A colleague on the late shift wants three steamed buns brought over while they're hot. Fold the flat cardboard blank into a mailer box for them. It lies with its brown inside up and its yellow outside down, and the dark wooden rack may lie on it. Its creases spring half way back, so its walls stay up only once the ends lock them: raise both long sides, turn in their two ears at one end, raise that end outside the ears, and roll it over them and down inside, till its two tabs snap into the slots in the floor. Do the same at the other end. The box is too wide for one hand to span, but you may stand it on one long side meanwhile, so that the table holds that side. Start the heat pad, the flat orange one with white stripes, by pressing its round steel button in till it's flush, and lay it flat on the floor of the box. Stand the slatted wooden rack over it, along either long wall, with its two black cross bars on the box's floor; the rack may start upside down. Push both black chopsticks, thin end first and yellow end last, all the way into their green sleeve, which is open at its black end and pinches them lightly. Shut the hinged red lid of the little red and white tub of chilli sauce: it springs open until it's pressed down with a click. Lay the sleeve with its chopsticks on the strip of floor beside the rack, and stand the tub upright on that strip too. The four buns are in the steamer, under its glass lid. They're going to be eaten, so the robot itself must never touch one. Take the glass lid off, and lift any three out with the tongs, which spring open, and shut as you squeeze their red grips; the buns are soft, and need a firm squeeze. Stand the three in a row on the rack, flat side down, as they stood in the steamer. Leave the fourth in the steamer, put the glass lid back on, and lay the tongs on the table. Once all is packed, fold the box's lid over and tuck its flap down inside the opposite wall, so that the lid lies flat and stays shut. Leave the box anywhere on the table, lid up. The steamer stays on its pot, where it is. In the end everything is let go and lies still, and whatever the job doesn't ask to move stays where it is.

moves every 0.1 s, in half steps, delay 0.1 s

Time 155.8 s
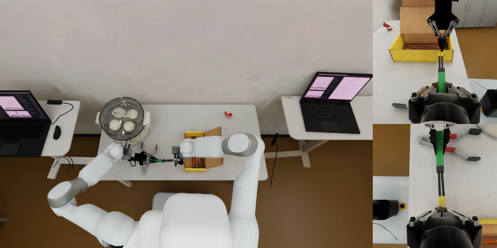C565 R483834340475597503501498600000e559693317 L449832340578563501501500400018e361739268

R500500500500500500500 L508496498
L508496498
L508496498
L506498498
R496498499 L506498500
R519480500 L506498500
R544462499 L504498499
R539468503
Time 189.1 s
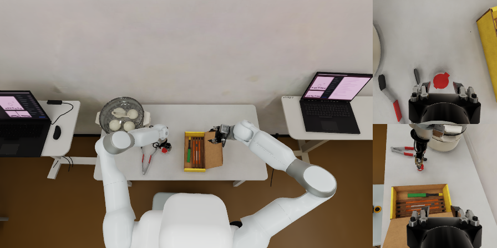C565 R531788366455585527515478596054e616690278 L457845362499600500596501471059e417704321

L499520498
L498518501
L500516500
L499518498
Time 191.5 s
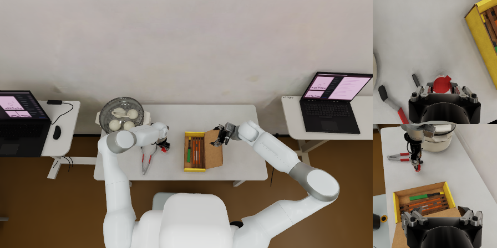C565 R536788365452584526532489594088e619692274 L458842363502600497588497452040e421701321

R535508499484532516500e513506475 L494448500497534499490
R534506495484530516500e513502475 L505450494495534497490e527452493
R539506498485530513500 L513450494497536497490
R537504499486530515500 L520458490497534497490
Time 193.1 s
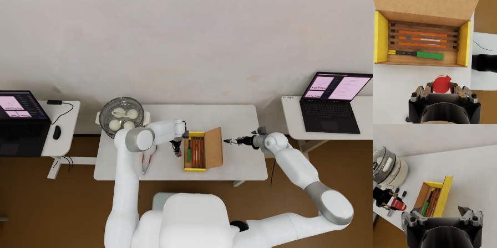C565 R562792360442574535582551528089e628698255 L484826350502598482500482402040e443687320

R539508496484532516500e503490482 L552502477494534494490
R525504498492518507500 L536500487497518497490
R521502500494514506500 L530500488499516498490e492522507
R522502497490518509500e498488494 L527500487499522496490e490526507
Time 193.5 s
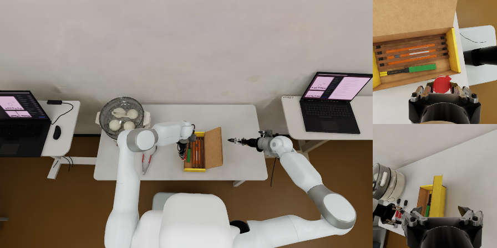C565 R567793359442572538580559509089e629698252 L492826346500598479480480404040e444691321

R524506497490520509500e497480497 L536500482496520493490
R516504499495510504500 L521498493497510497490
R506500500 L517498495499508498490e489522506
L517500495499512498490e483528507
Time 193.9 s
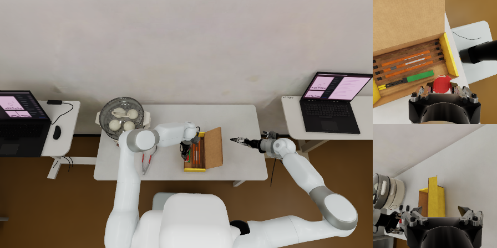C565 R570794359442571540577564498089e628695251 L497826344500598478468479408040e443695322

Re486460521 L522500489497510497490
Re479448528 L520500491499510498490
R506504498 L517500495499510498490
L517498493497510499490e489528506
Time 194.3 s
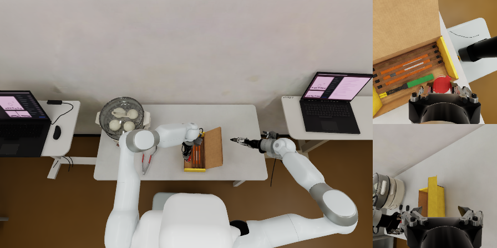C565 R570794359442571540577564498089e627690254 L500827342499597477461479410040e442698323

Re480458523 L511498496499508498490e479532507
Re480458523 L513500496
R506502498 L506500498
R501496504
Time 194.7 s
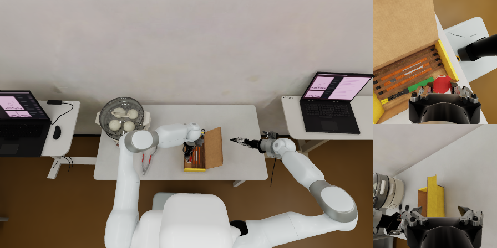C565 R570794358442571540577563498089e625686256 L502827342499597477457479412040e441702324

hold
hold
hold
hold
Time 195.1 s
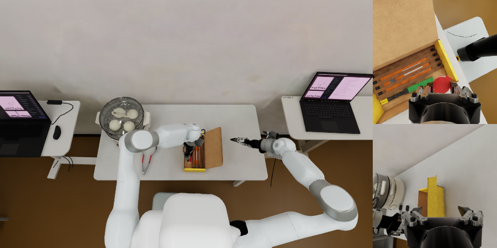C565 R570794359442571540577564498089e624686257 L502827342499597477457479413040e441702324

hold
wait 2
L500528494
L498558488
L497570484
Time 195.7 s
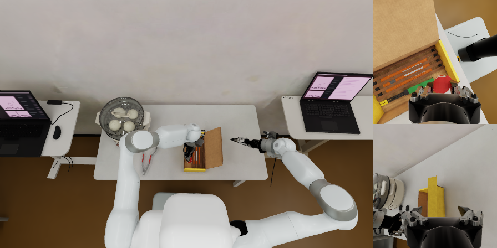C565 R570794359442571540577564498089e624685257 L502830341500597477457479412040e440704324

L497544490e490550503
L496534495e484546501
L500534494
L496536493
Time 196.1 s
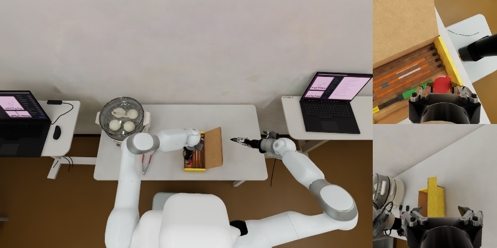C565 R570794359442571540577564498089e624685257 L502840339499597477456478413040e440713324

L495528497
L495524497e489532499
L495520497e487532498
L500514494
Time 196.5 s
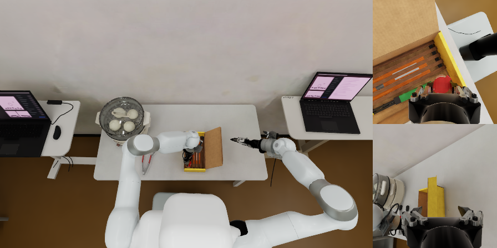C565 R570794359442571540577564498089e624685257 L501846338499597477456479413040e439719324

L504512499
L507512502
L508510499
L508506499e497524497
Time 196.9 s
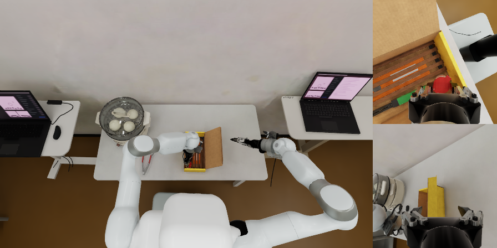C565 R570794359442571540577564498089e624685257 L501848338499597476457478412040e439722324

L507504502501500502514e495520497
L506500498500498500511
L503500501500500500508
hold
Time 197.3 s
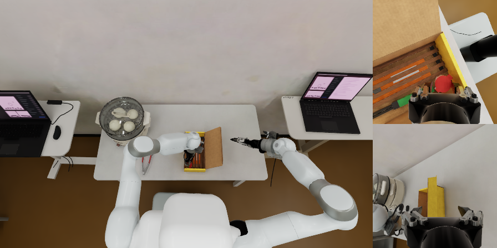C565 R570794359442571540577564498089e624685257 L502849338498597477457478412049e439725324

hold
hold
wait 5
R501530497 L498470507
R505560496 L498442515
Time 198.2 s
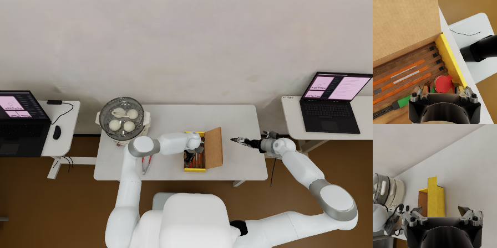C565 R570794359442571541577564499089e624686258 L502848338498597476457478413050e438724324

R507578487 L500428521
R505578488e489514543 L502430518
R505580490e486516548 L501428516
R507582487 L502428518e479464500
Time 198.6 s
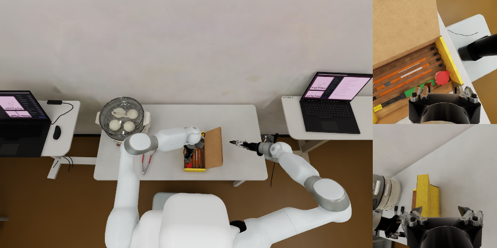C565 R572807359442570542577564499089e623689264 L502835341498597476457478413050e436716324

R507578487 L483436518503498503505e474464498
R505576488 L464442518506496506505
R505576488497502499500 L455444516507496508500
R503554489 L469464510504498507500
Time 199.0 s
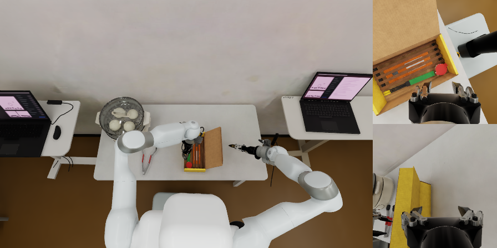C565 R573822358442570541577564499089e621695271 L497822345495598479459479411054e432708324

R499524490 L468464510504500507500
R497504499 L457454511505498509500
L452442519507496510500
L468464512504498507500e497452490
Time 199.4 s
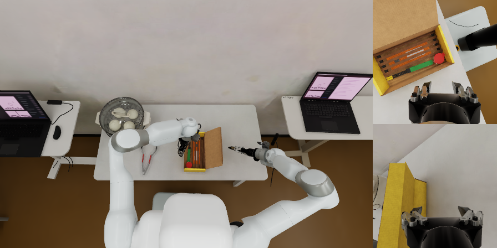C565 R573826357443571541577564497089e621697274 L490813348490598482462480410054e429700323

L469464510504498507500e501450489
L457454516506498511500
L454444519507498510500
L468464512506498506500
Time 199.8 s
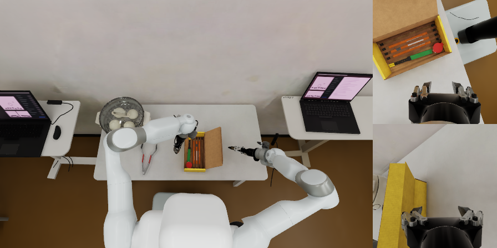C565 R573826357443571541577564497089e621697274 L482805351484598486464481409054e428690320

L467464508504498505500e500454485
L457454511503498510500e502442480
L451442524508498512500
L470464512504498507500
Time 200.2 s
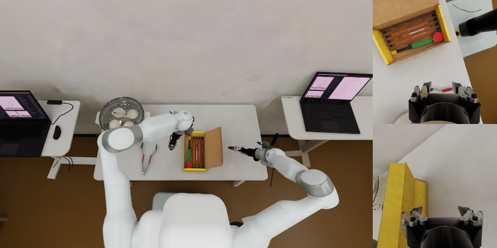C565 R573826357443571541577564497089e621697274 L474796354479597489466482407054e427681317

L468464510504498507500
L456454512505496509500e503450476
L452444519507496510500e506440471
L467464515506498506500
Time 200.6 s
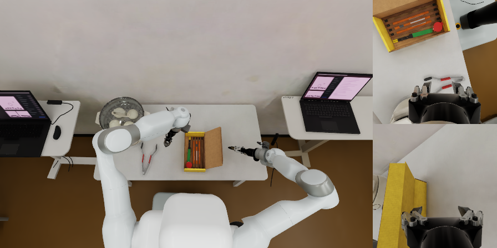C565 R573826357443571541577564497089e621697274 L467787357474596492469484406054e427673314

L466470513504498507500
L452464519505498509500
L444456530507496510500e505462477
L462472520504496507500e511470482
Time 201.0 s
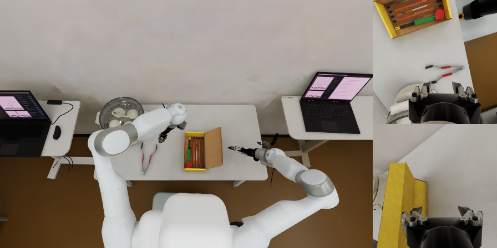C565 R573826357443571541577564497089e621697274 L459780360468595495471485405054e427667310

L462478527506498506500
L450478533507498508500
L440472542507496510500
L462482527504496507500
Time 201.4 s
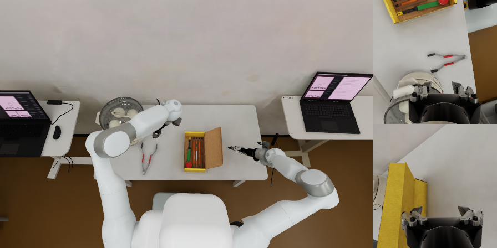C565 R573826357443571541577564497089e621697274 L449775366462593499473488405054e428663308

L461490529506496506500
L449492537507496508500e508498499
L441494546507496508500e509502503
L462494531504498507500
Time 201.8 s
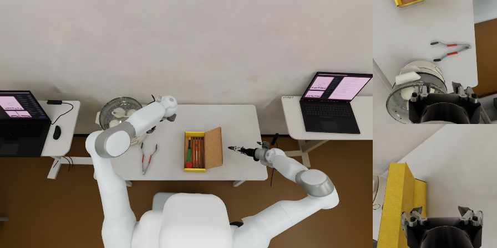C565 R573826357443571541577564497089e621697274 L440773373457590501476490404054e428663308

L462498531504496507500
L454500540505496509500
L441500546507496510500
L463500529504498507500
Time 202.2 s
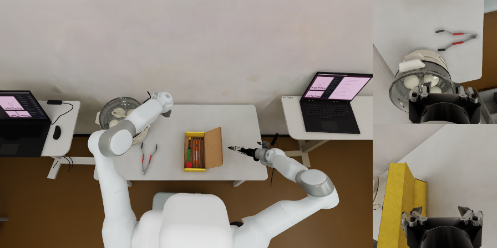C565 R573826357443571541577564497089e621697274 L431773381452588504478492403054e429665309

L463502530504498505500
L450500541507496508500
L439500546507496510500
L462500531504498505500
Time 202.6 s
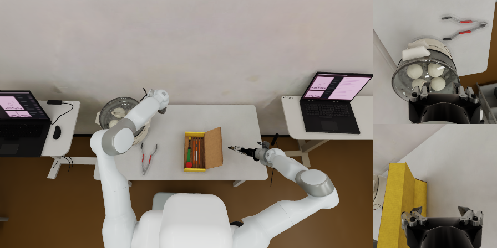C565 R573826357443571541577564497089e621697274 L421773388447584506480494402054e430668311

L463500530504496505500
L450500541507496508500
L442502543507496510500
L463500530504498507500e489526512
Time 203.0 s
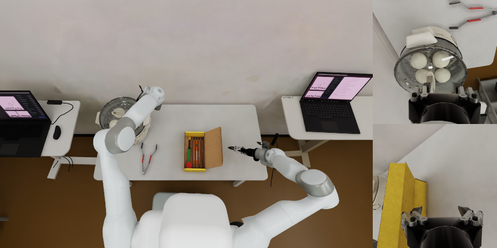C565 R573826357443571541577564497089e621697274 L412773395442581508482497402054e430673314

L470498526504498505500e488524510
L474502523505498503500
L471502522503498503500
L474502519503498503500
